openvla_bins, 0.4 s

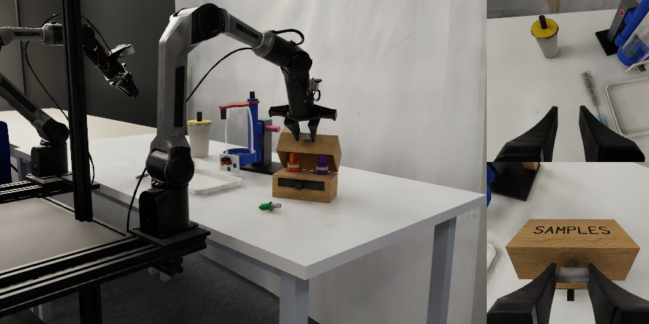R 157 -68 1254, 20 73 65, 92 8 -37, 34. L -341 -216 1531, 52 64 56, 59 20 -78, 25. Camera 349, 0 -98 -20

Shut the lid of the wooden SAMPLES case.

121 148 116 121 128 131 0 128 128 128 128 128 128 66
